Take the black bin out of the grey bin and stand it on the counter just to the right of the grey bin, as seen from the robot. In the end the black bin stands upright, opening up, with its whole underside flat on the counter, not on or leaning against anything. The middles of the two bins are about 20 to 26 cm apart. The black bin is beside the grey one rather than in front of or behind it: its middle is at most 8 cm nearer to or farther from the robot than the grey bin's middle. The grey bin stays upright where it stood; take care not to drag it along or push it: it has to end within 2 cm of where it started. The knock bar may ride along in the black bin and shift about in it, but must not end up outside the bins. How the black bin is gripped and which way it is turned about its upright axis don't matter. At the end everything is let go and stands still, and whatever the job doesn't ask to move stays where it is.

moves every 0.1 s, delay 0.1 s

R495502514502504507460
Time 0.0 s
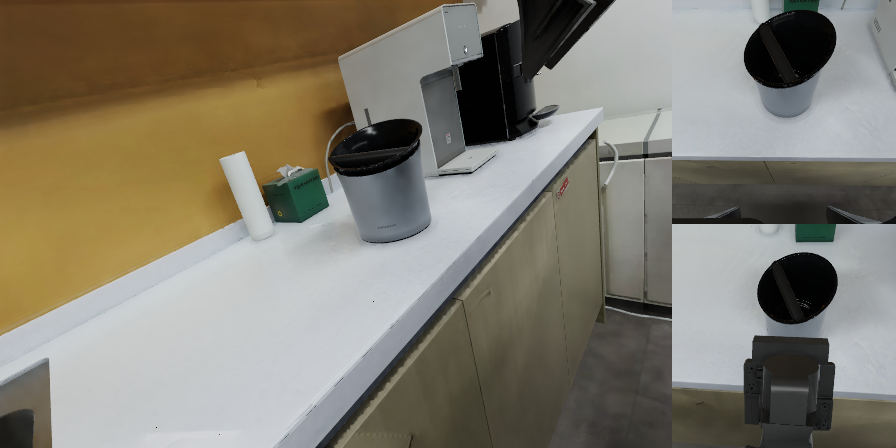C518 R557506353447565554571500570074

R490503528503509513460
R486506539504513519470
R483506543504514522491
R480503542505514524510
R479498541507514525500
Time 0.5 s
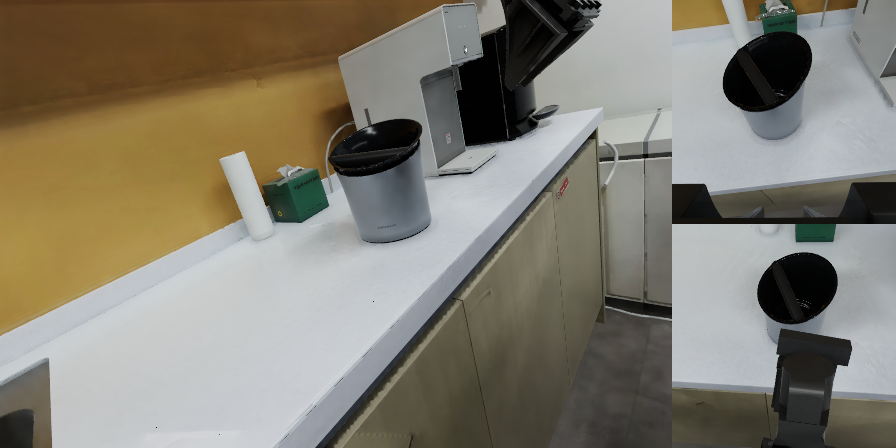C518 R554509365445553565580510559029

R480497540507515526500
R481498540507515526500
R484499541507516526500
R485500541506517526500
R486503539505517525500
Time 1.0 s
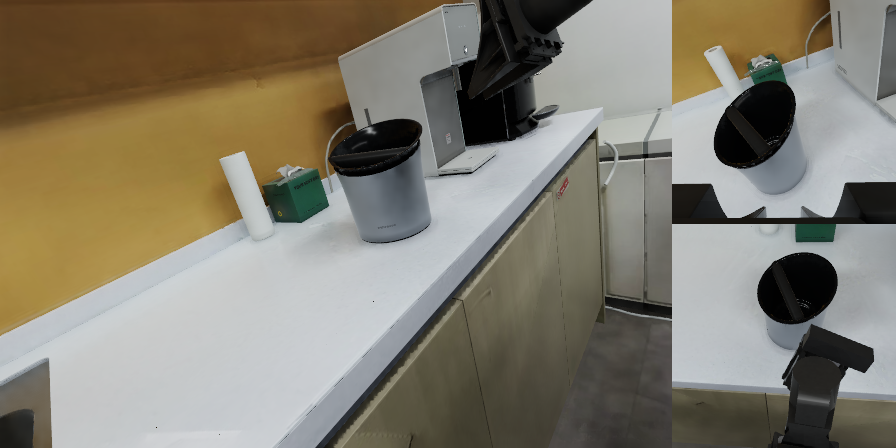C518 R547509378445530578583530547029

R487504537505518525500
R488504534505518525500
R489504531506517525500
R489504528506517526500
R490503524505516525500
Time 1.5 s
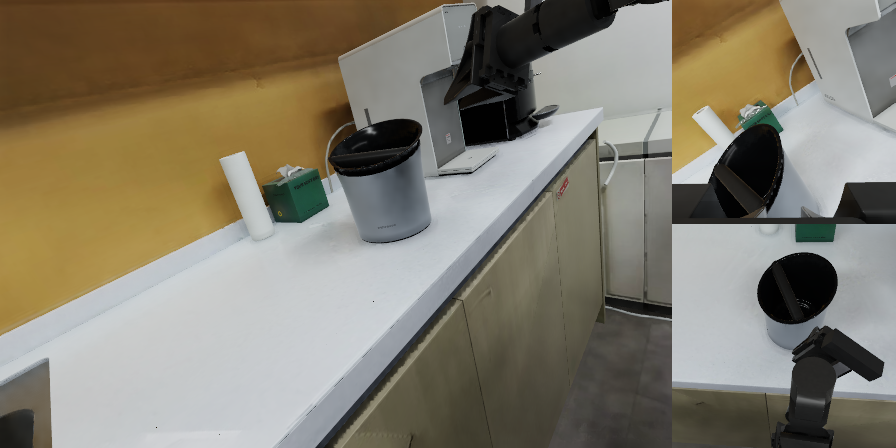C518 R543510390456510589580550533029

R494503518504513519500
R496502515503512517500
R498503513503511516500
R497508512502510515500
R497513509501508511500
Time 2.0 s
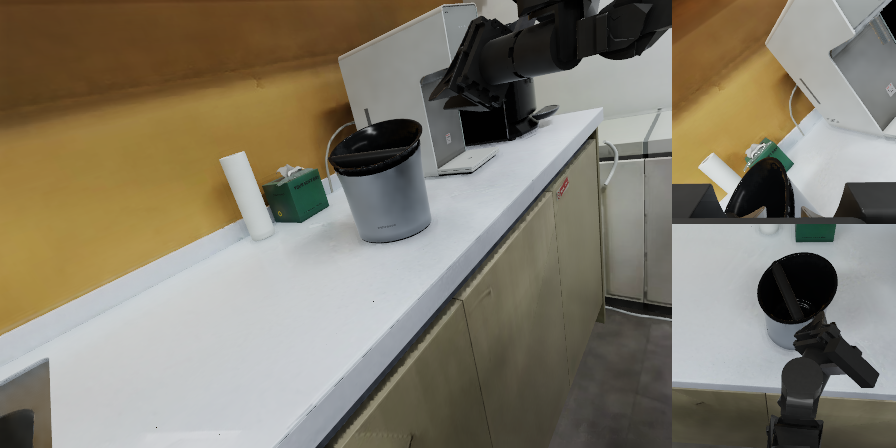C518 R540508395467496594572564527029

R498516508500508510500
R497515508500509511500
R497514508501510513500
R497516507500508511500
R500514505499506507500
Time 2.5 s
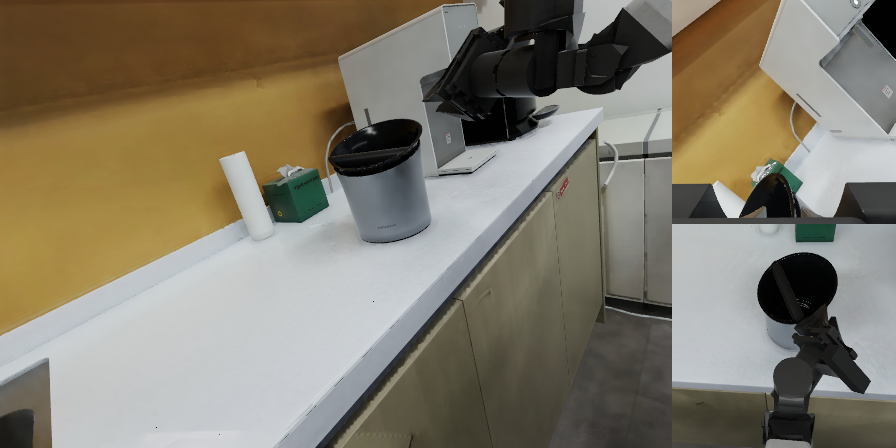C518 R538508398478489597565573523029

R502512503499504504500
R502511502498502502500
R501514501
R500516501497501499500
R500516501497501498500
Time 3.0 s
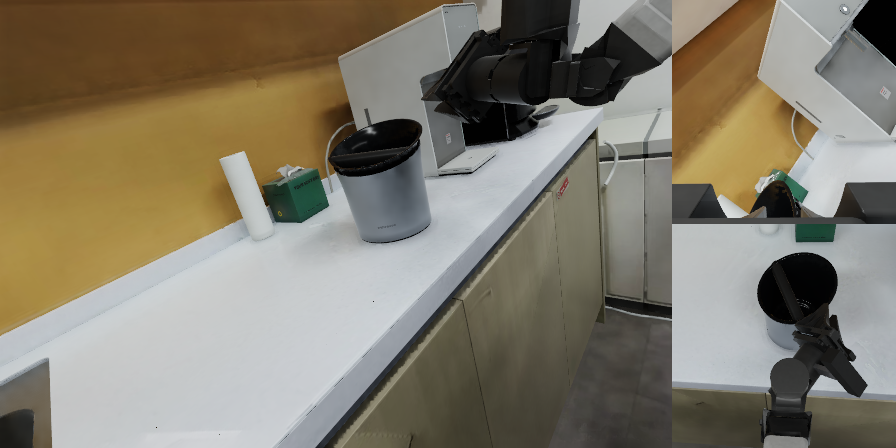C518 R539508399482486597561576522029

R499514501498500498500
R499510500
R499504500
hold
R499497500
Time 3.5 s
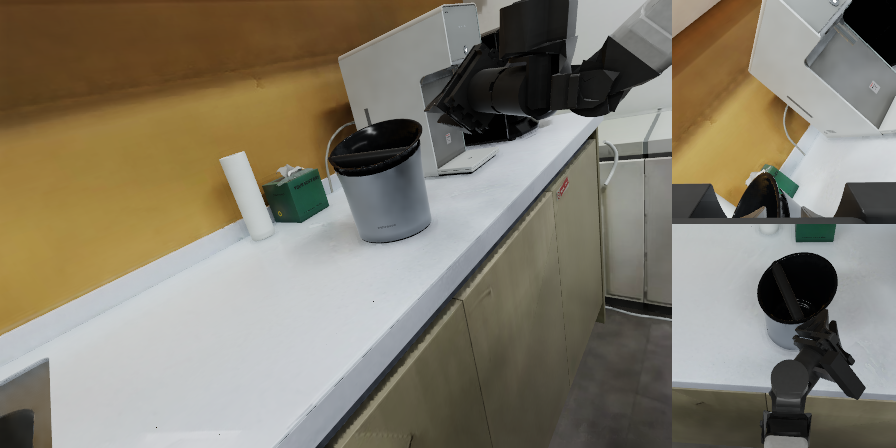C518 R539513399483489598563576520029

R499497500
R500498500
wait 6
R492503506
R486506511
R482508514
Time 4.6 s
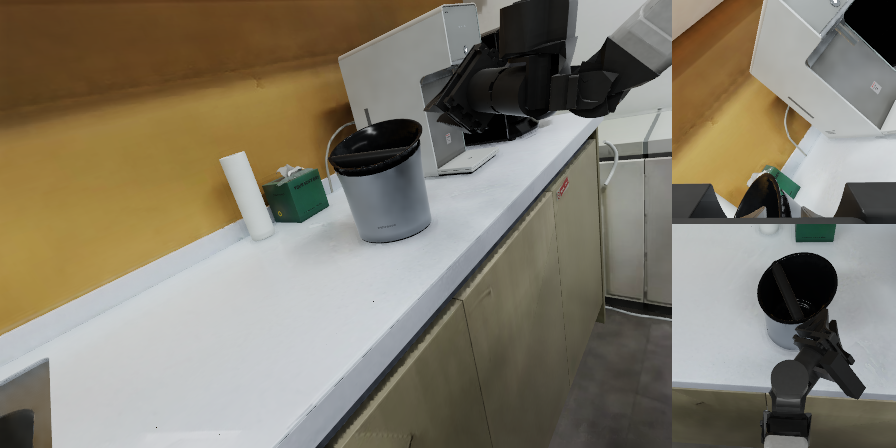C518 R538513401483489598562576520029

R484505511
R487498509
R489492508
R491492509
R492494508
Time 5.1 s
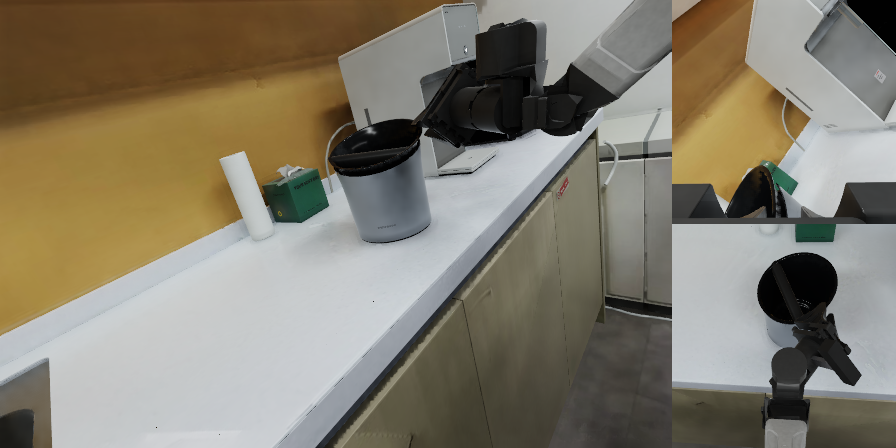C518 R533517404482490598563575520029

R493496507
R493497508
R493497508
R494497507
R496497505
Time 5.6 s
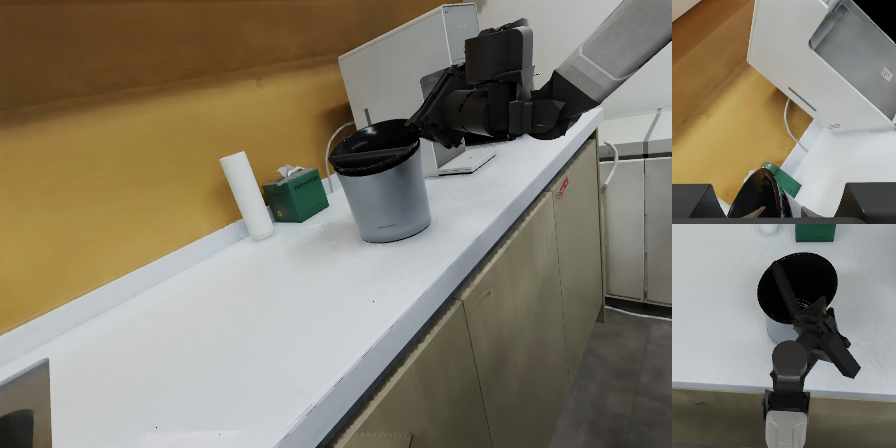C518 R530517407482489598562576520029

R498496503
R499496502
R499496502
R499496502
R499497502
hold
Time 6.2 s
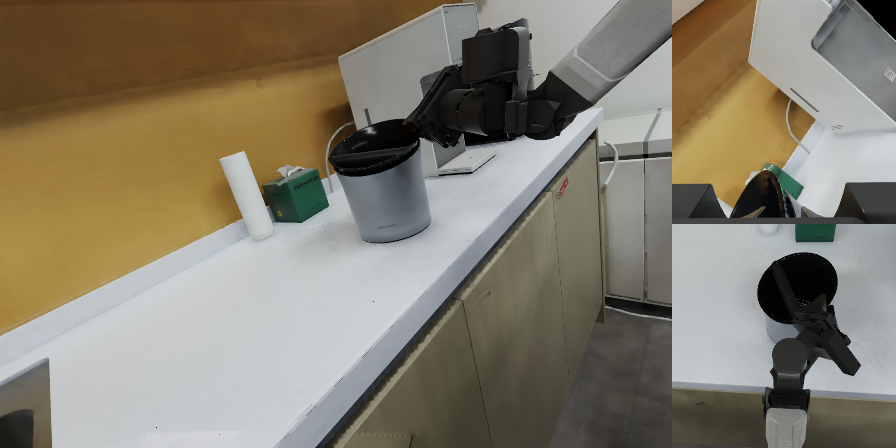C518 R530515408482488598562576521029

R500503501
R500504501
R500503501
hold
hold
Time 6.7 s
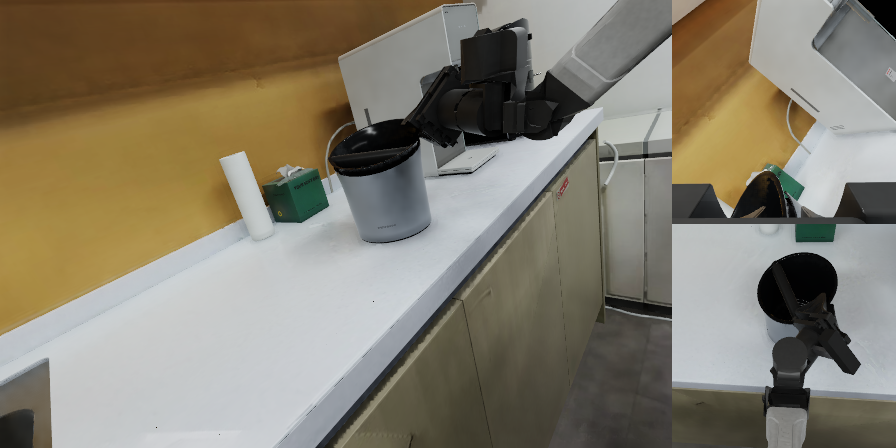C518 R530516408482488598562576521029

hold
R500501500499501500471
R500501500499501499471
R500500500500500500484
R499498499500500501491
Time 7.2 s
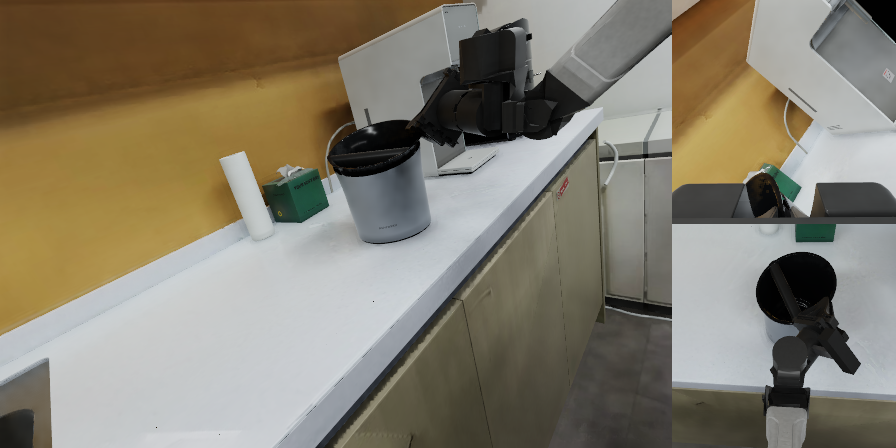C518 R530516408483489598563575520010

R499498499500500501491
R500499499500500501491
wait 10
R500492499500498503491
R499486498500496505491
R499476496500495506491
R499466495500494506491
R498451494501495504491
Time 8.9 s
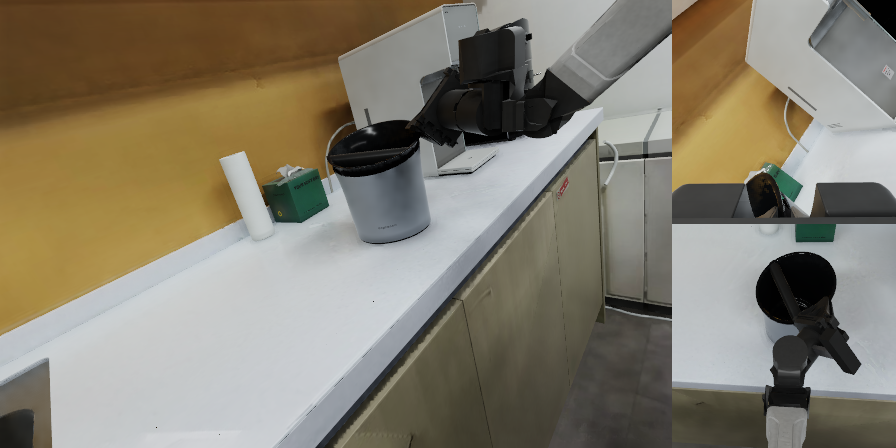C518 R530516408482491598562577518010

R496437492503496503491
R492420491506496500491
R494424490508497502491
R494413488510497501491
R500426489510498504491
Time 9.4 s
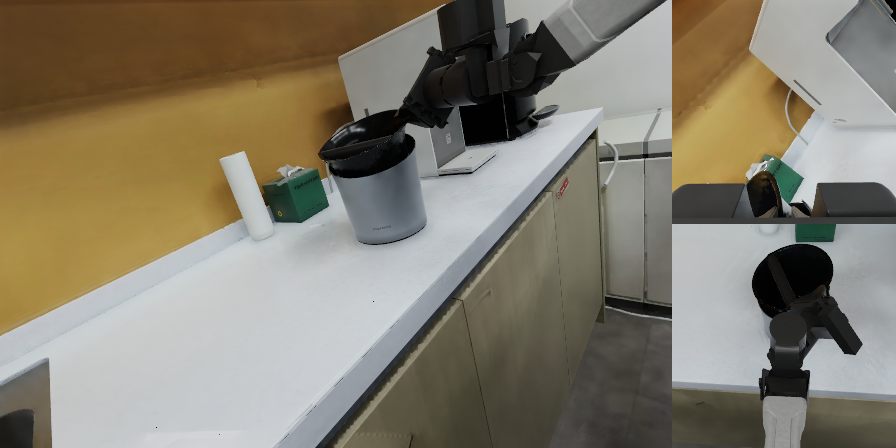C518 R525507408478498598567572517010

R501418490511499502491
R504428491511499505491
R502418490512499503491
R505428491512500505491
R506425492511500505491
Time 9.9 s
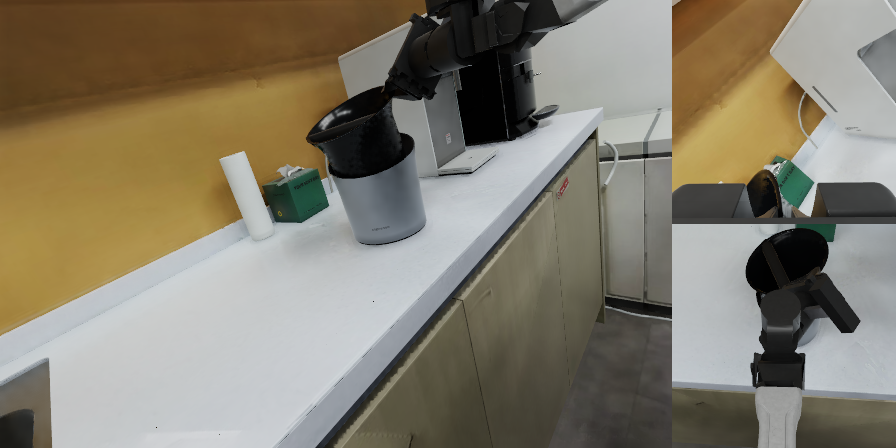C518 R522495406476497597571568520010

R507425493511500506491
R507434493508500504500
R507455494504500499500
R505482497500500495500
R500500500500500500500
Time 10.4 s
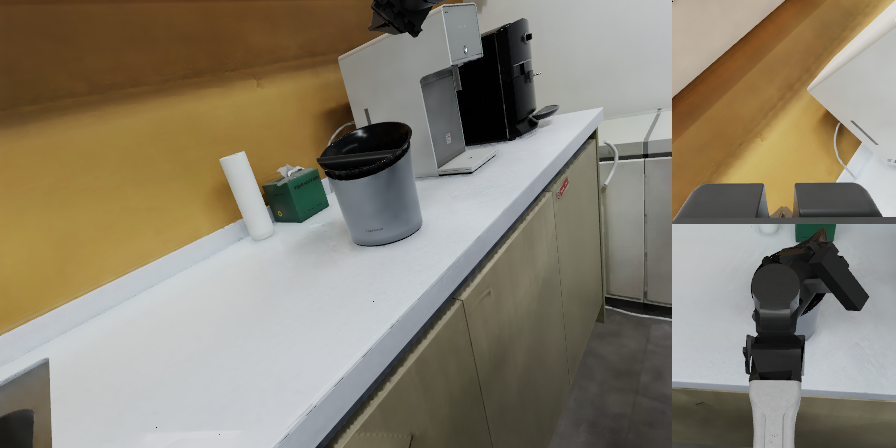C518 R523469405477482596562573528000

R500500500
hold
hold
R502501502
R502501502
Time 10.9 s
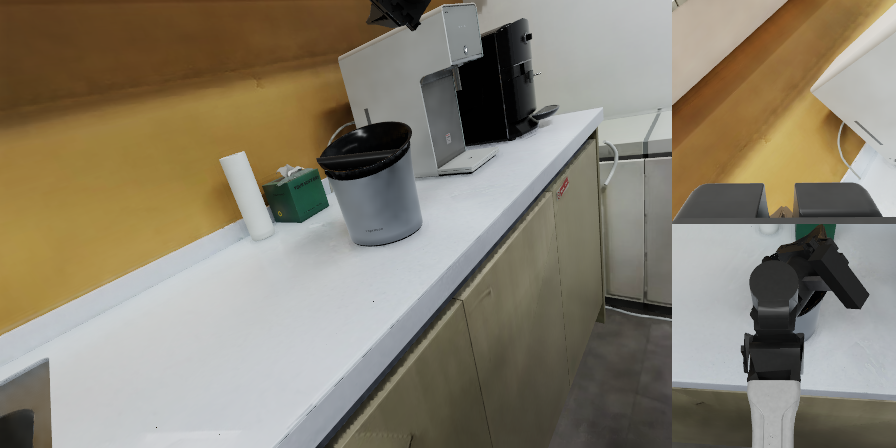C518 R522469404477483596561574528000

R502501502
R508514498500501498530
R513528494500501498530
R512528493500501499525
R514524490
R517515488504501504500
R521512485505501505500
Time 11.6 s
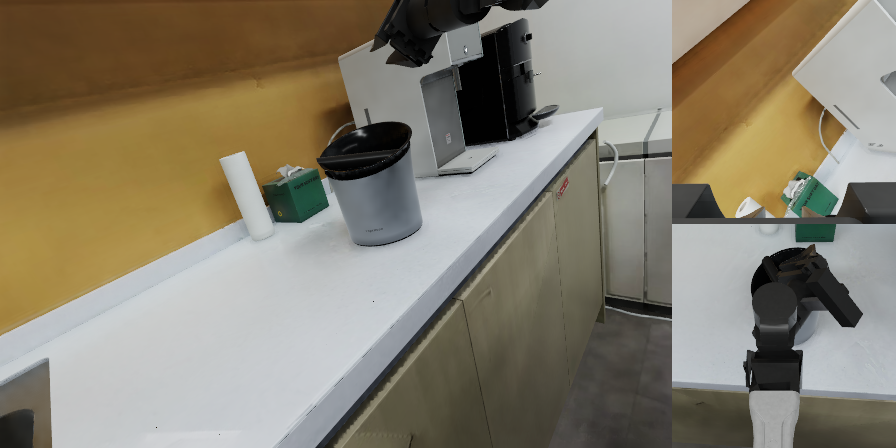C518 R524485403476489596565572524030

R522513485505501505500
R521515486505501506500
R520516488505502506500
R519520490504502505500
R519519492504502505500
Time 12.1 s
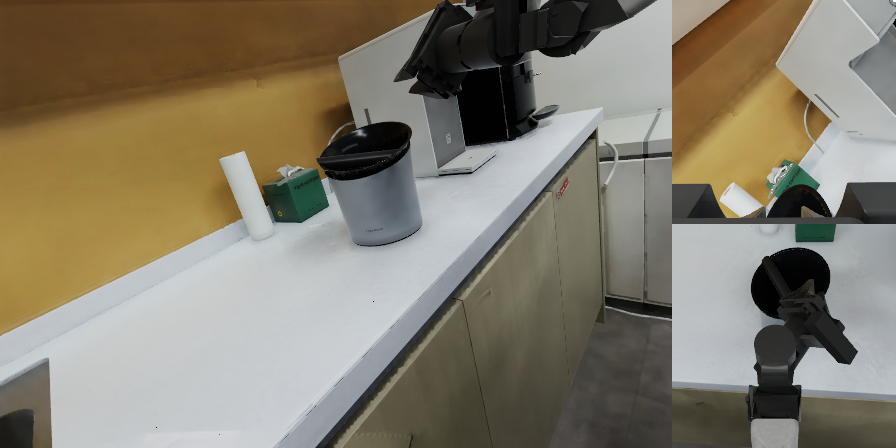C518 R529499398476490597566571524030

R518516493504502506500
R516506495504502506500
R512500499504502507500
R509498502504502507500
R508502503503503506500
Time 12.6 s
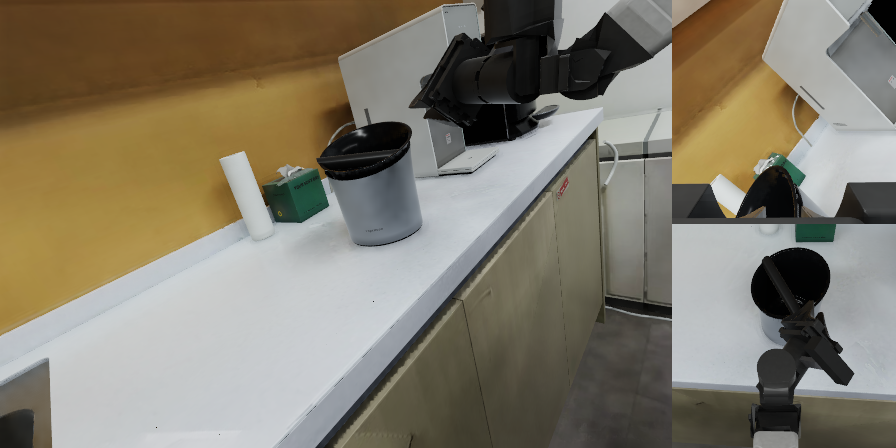C518 R532508396477490597566572523030

R506508504501503504500
R505514505500502502500
R504518505
R504519505
R504519505499502501500
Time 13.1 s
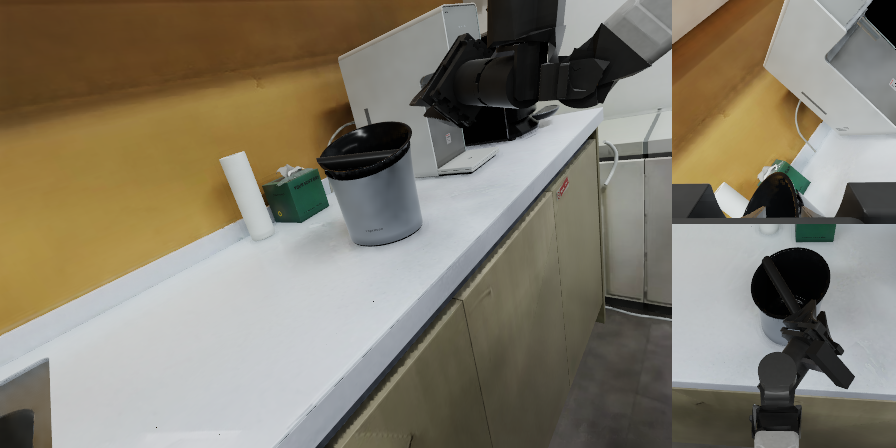C518 R533509397479487597563574523030

R503517505
R503514504
R504512503
R505509502
R505508501
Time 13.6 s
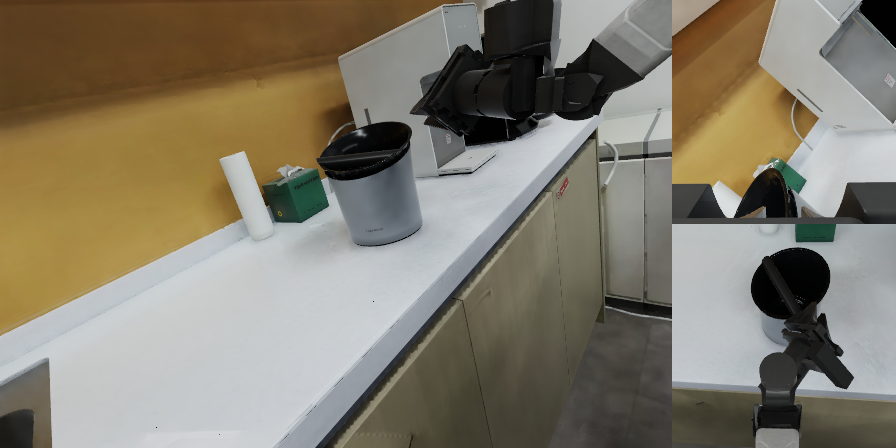C518 R533511398480488597563574523030

R505509501
R505509501
R504508502
R503504502
R501502501
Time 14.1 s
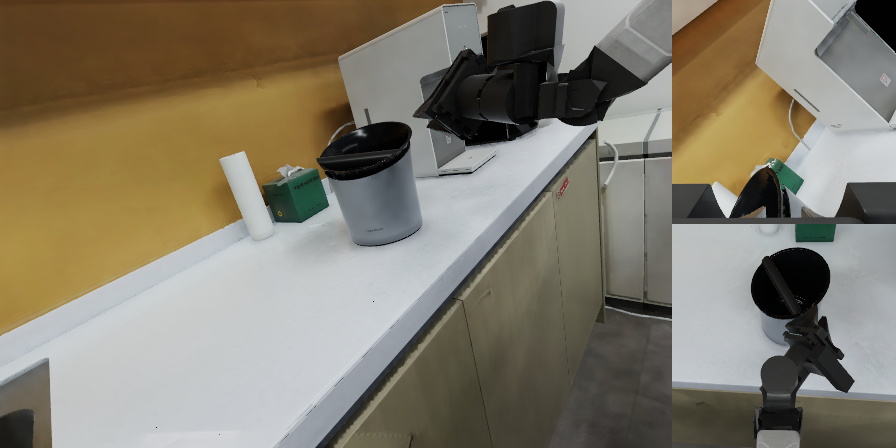C518 R534513398481488597563574522030

hold
hold
hold
hold
hold
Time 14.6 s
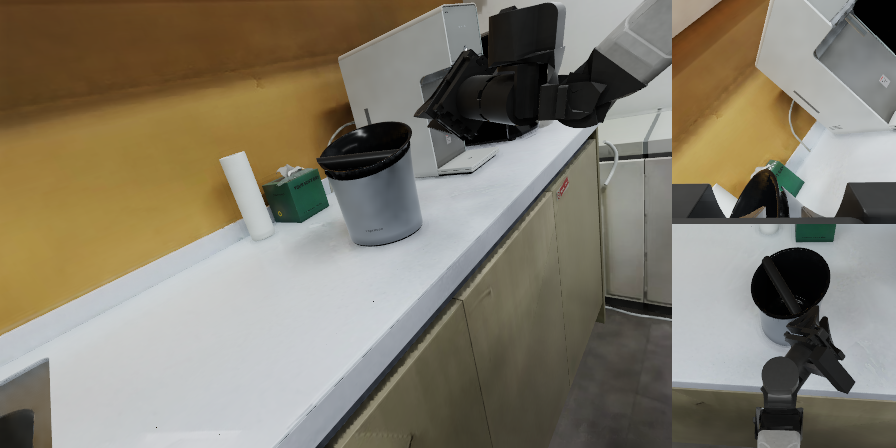C518 R534513398481488597563575522030

R492503507
R487505514
R483504518
R485496515
R489489513
R491491511
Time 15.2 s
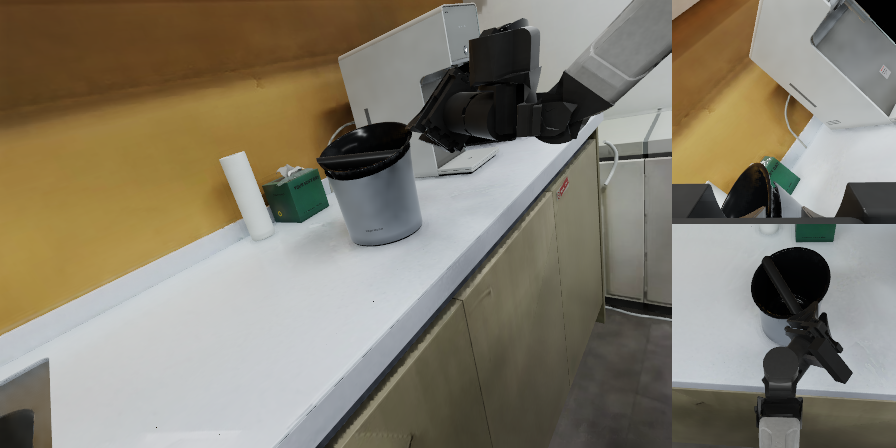C518 R530518403481489598564574521030

R491492511
R492493510
R493494509
R493494509
R493495509
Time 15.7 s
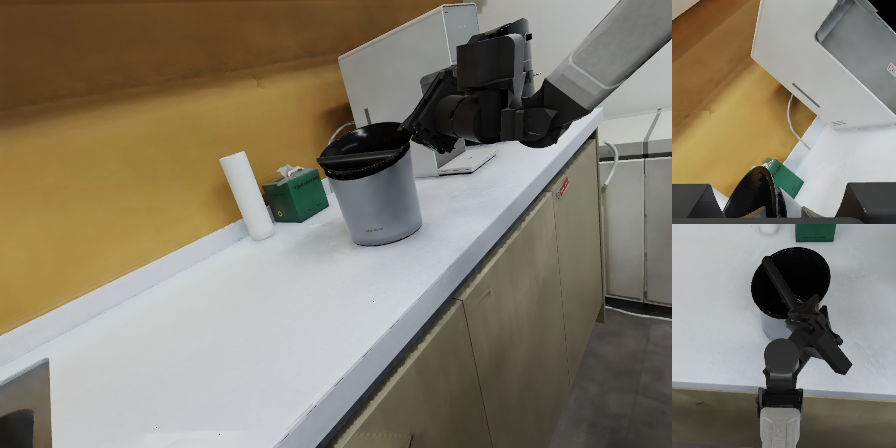C518 R527518406482488598563575521030

R494495508
R495495506
R497494504
R497494503
R498494503
